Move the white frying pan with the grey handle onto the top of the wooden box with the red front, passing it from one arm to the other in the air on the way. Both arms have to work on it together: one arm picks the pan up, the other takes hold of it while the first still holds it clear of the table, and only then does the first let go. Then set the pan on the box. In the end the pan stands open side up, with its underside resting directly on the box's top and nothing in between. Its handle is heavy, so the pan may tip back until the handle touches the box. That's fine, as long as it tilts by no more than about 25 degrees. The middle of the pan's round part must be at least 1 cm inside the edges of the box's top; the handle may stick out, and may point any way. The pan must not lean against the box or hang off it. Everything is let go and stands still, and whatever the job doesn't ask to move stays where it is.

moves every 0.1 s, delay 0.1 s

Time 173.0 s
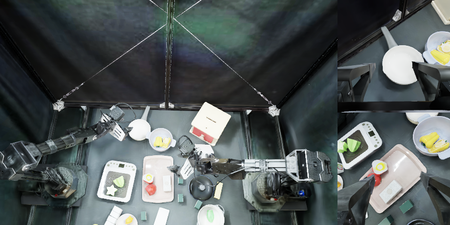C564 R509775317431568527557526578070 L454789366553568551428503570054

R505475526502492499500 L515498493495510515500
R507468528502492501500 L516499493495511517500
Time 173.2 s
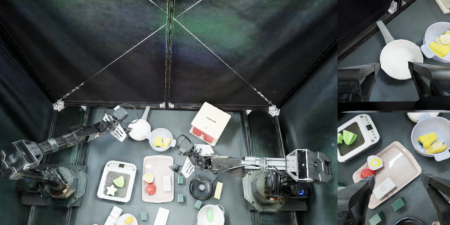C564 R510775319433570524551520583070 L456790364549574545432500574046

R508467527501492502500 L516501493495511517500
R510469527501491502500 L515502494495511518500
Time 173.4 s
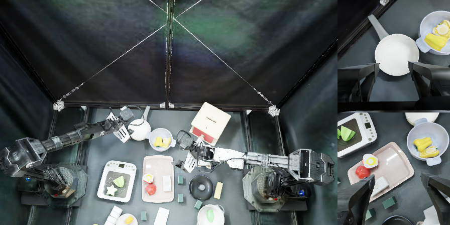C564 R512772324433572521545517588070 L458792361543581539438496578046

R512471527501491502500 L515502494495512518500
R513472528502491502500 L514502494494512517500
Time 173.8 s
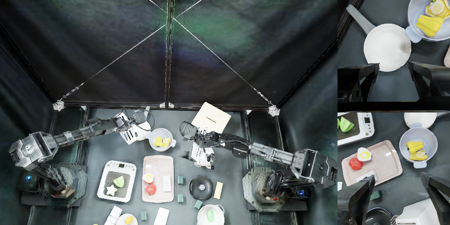C564 R517768332433574512531512594070 L462795358527593525452490587046

R515477528504490500500 L514503494495511517500
R515480530504490500500 L514503495495511517500
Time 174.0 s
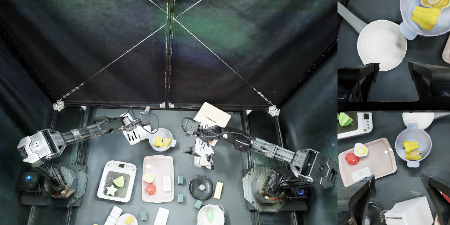C564 R520766336434575509524510597070 L464798356518597519460489591046

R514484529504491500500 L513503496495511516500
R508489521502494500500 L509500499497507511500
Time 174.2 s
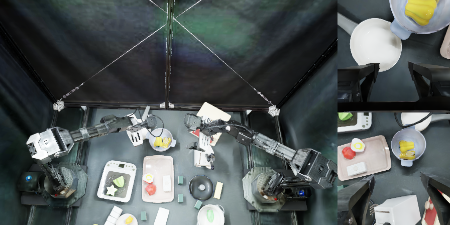C564 R524764340434575506516507598070 L465800354508599514467489594046

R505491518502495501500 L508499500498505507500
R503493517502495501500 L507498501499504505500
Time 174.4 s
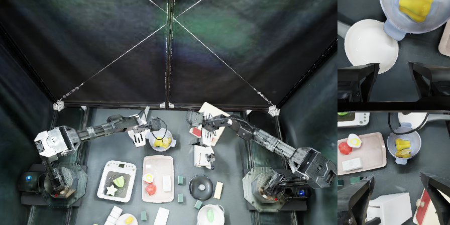C564 R525763343435576504512505599070 L466801353501599511472490596046

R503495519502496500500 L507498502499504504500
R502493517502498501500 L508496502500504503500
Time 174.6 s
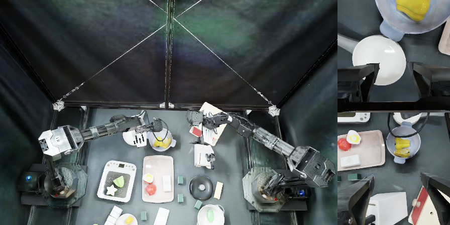C564 R526764345436577502507504600070 L467802353497600509475490596046

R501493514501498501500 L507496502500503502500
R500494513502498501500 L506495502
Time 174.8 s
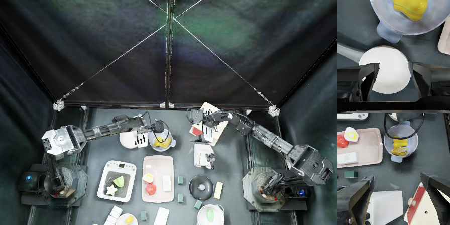C564 R527764347437577501505503600070 L467803352494600508478491597046

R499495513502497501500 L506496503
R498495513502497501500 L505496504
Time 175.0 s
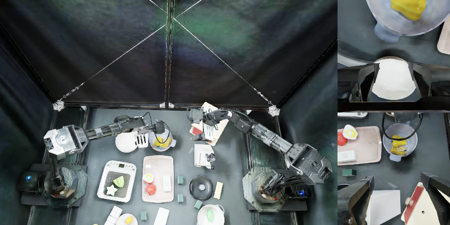C564 R527764348437578500503502600070 L467804352493599508478491597046

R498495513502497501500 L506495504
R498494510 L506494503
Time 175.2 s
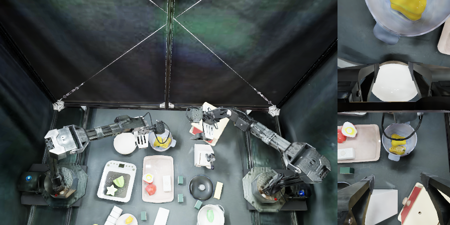C564 R527765350438578499499501600070 L468805352493599507479491597046

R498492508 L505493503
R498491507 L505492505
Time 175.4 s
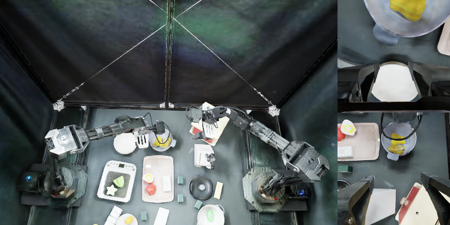C564 R528766350438579498498500600070 L468805352493599507479491597046

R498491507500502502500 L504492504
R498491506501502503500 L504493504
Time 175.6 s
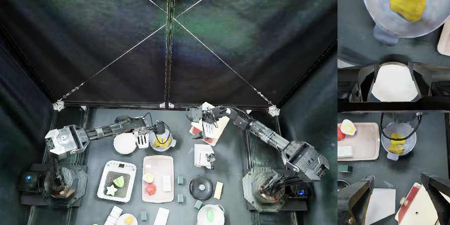C564 R528765351438579498498500600070 L468805352493599508479491597046

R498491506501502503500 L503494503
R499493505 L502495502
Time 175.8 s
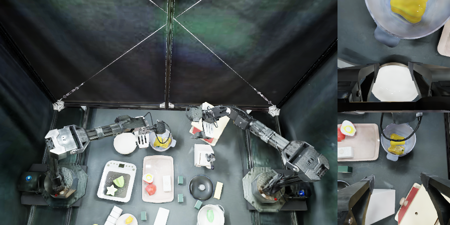C564 R527765351438578498498500600070 L468804352493599508479491597046

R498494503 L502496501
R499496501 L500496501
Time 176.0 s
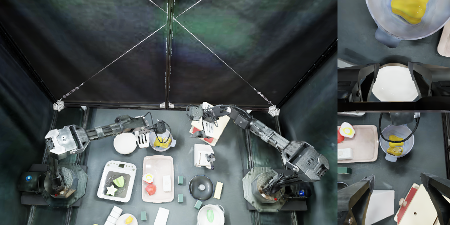C564 R527764352437578499499500600070 L469804352494599508479491597046

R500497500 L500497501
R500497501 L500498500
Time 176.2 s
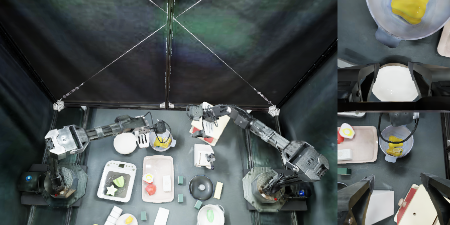C564 R527764352437577500499500600070 L469804352494599509479490597046

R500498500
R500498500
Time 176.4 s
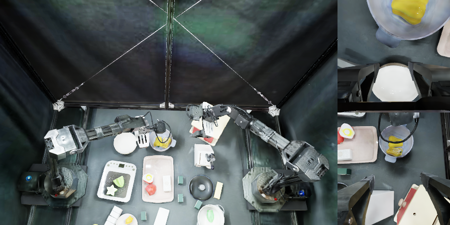C564 R527764352437577500499500600070 L469803353494599509479490597046

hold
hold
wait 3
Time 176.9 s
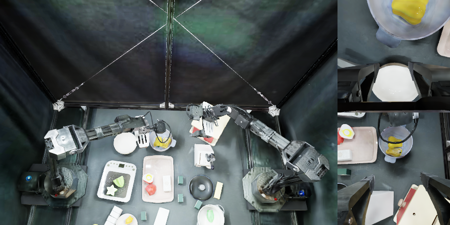C564 R527763352436577500500500600070 L469803353495599509479490597046

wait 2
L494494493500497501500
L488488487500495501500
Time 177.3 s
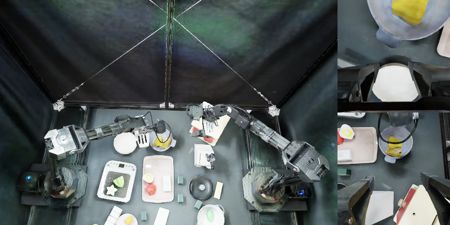C564 R527763352436577500500499600070 L469803353495599509478490597046

L480487476500494501500
L474490468499493502500
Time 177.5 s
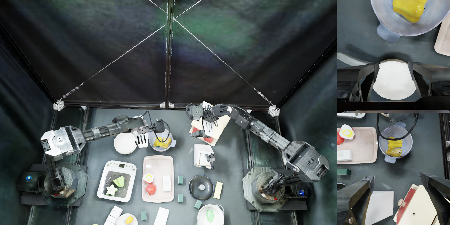C564 R527763352436577500500499600070 L467800351495599509475490596046

L478494473499494502500
L477505473499494502500
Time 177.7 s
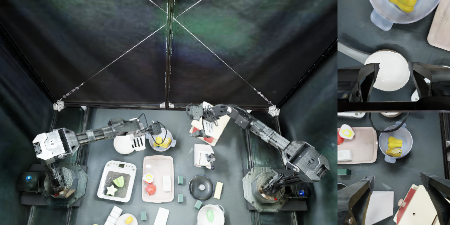C564 R527763352436577500500499600070 L464797346495599509471489595046

L475514472499493502500
L478516475499495502500
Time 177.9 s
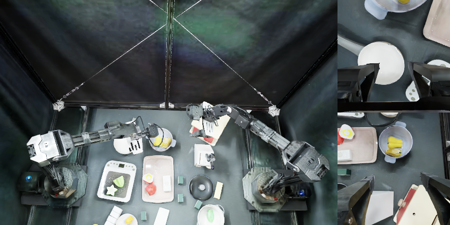C564 R527763352436577500500499600070 L460798341494599509466489594046

L485520482499496502500
L488524489500495502500
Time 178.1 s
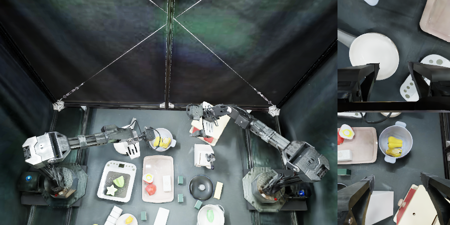C564 R527763352436577500500499600070 L457800337494599509464490593046

L491523493499496502500
L493523495499498503500
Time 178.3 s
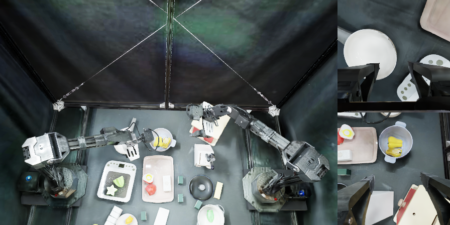C564 R527763352436577500500499600070 L457802336495599509461489591046

L494523496499499503500
L494522496498500504500
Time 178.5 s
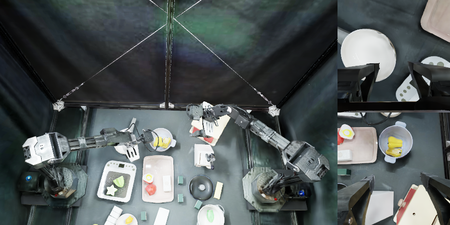C564 R527763352436577500500499600070 L457804336495599510460489591046

L493518496498500504500
L493517496498500504500
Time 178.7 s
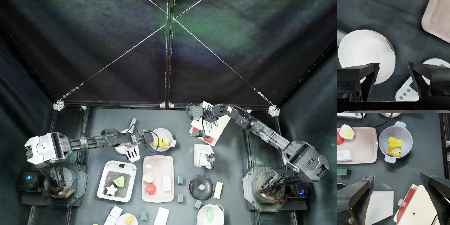C564 R527763352436577500500499600070 L457806336495599510460489591046

L493518496499500504500
L493519496499500504500
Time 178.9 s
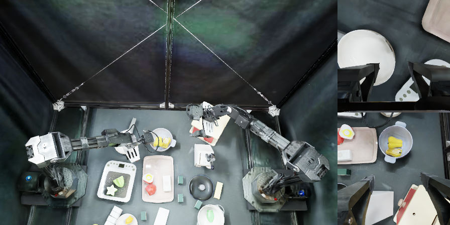C564 R527763352436577500500499600070 L457807336495599510460489591046

L494517496498500503500
L493516496498500504500
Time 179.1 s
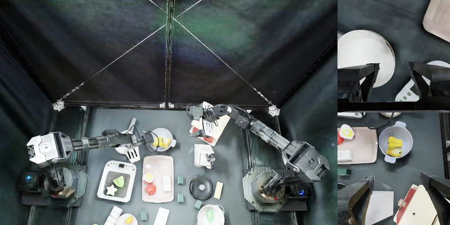C564 R527763352436577500500499600070 L457809336495599510460489591046

L492516496498500504500
L493514496498500504500
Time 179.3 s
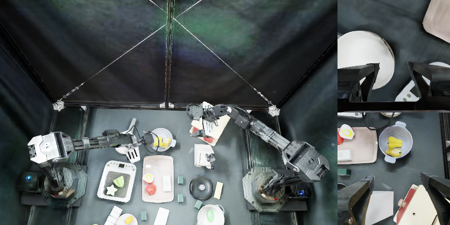C564 R527763352436577500500499600070 L457809336495599510460489591046

L493512496498500504500
L492511496498500504460
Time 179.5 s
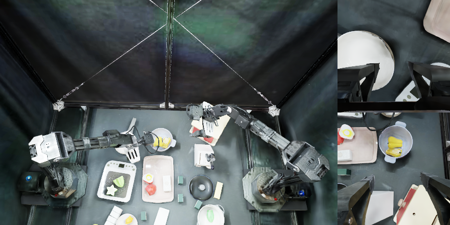C564 R527763352436577500500499600070 L457810336495599510460489591046

L492511496498500504460
L493510496498500503468
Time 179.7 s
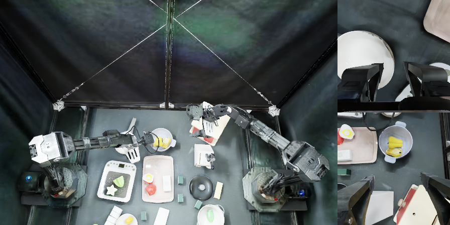C564 R527763352436577500500499600070 L457810336495599510460489591022

L493511496499500503488
L495508497
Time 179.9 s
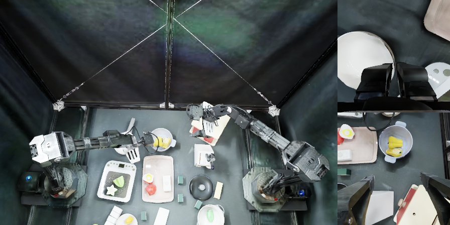C564 R527763352436577500500499600070 L456811336494599509460489591001

L495506498
L496505499
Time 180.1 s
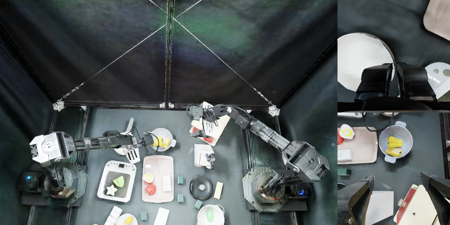C564 R527763352436577500500499600070 L456811335494599509461489591001

L496505498
L496505498
L496505498
L497504499
L496504498
L496504498
L496505498
L497504499
L495505498
L495505499
L496504498
L496505499
L496504499
L496504499
L494500498498498503500
L492494497498498504500
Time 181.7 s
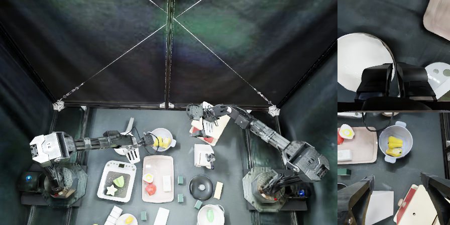C564 R527763352436577500500499600070 L456811335494599509461489591001

L493480498498498504500
L498466500
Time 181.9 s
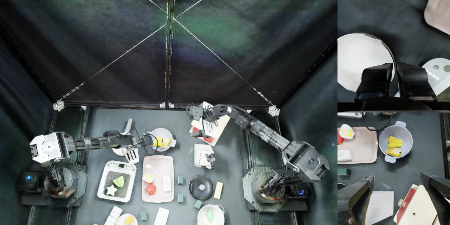C564 R527763352436577500500499600070 L454811334489599507460489591001

L503458503501505498500
L506459504501511497500
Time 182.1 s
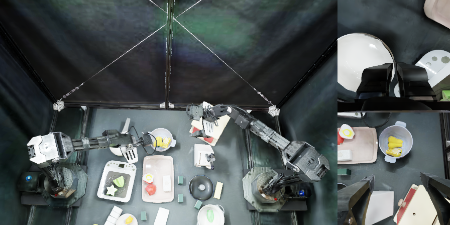C564 R527763352436577500500499600070 L452806334487599506461489591001

L507460504501516497500
L508460504501519497500
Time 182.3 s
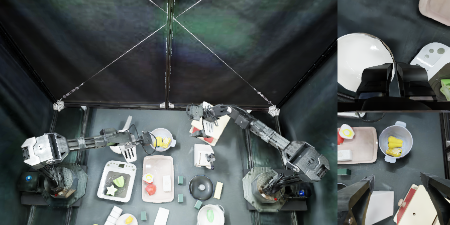C564 R527763352436577500500499600070 L452802334488599507466489593001

L510459504501520497500
L511459503501521497500
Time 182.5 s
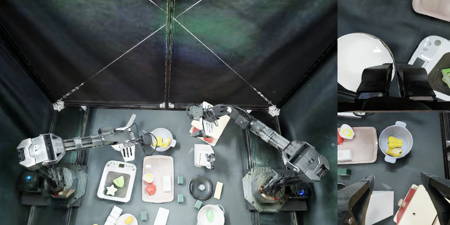C564 R527763352436577500500499600070 L453795335489599508480490598001

L513460503501521497500
L515460504501521497500
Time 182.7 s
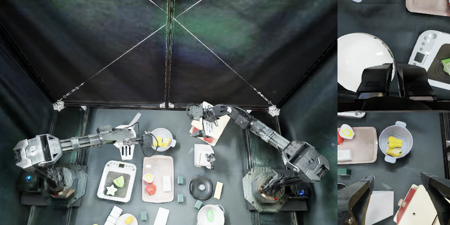C564 R527763352436577500500499600070 L454789335490599509494490599001

L518461505501521497500
L521462505501521497500
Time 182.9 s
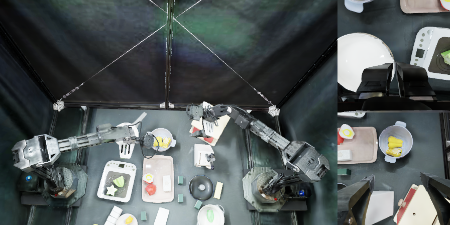C564 R527763352436577500500499600070 L456784336492599510507491599001

L525467506501521497500
L529472507500521497500
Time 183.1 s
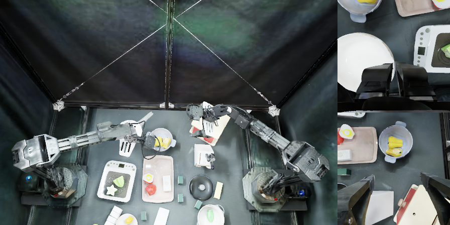C564 R527763352436577500500499600070 L459778337494599511521491597001

L533481508500521498500
L535487509500521498500
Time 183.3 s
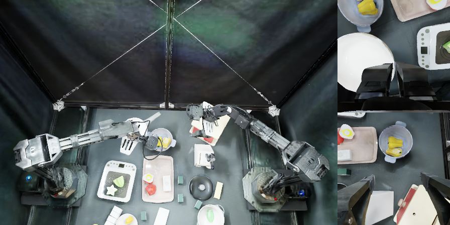C564 R527763352436577500500499600070 L464774338496599511534491594001

L536493509500522498500
L534495508500520498500
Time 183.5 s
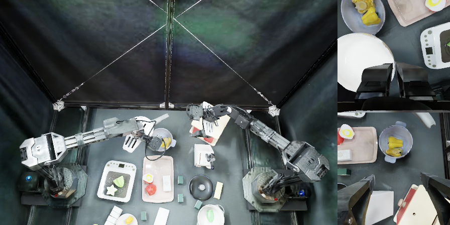C564 R527763352436577500500499600070 L469773339498599511546491588001

L525496506500513498500
L521496504501511498500
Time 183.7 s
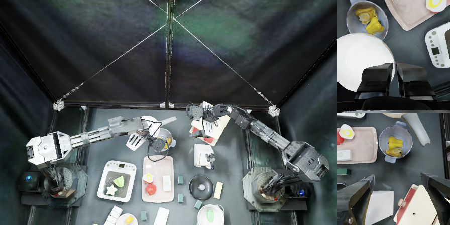C564 R527763352436577500500499600070 L474773341499599511556491582001

L520496504501510498500
L520496504500510498500
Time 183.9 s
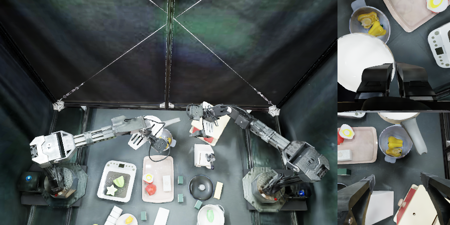C564 R527763352436577500500499600070 L477774342500599511562491578001

L517495504500509498500
L514494503500507498500
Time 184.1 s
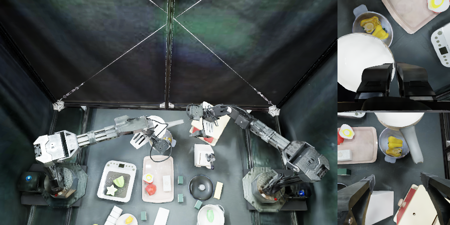C564 R527763352436577500500499600070 L479774342500599511566492574001

L513494503501507498500
L512493502501507497500
